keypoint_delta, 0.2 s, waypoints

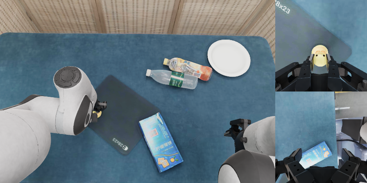R 263 574 40, -2 100 -3, -11 -3 -99, 85. L -166 800 219, 1 100 1, -100 1 0, 25. Camera 867, 2 94 35, 100 -2 0

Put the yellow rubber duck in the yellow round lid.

L503512504523499498474500499
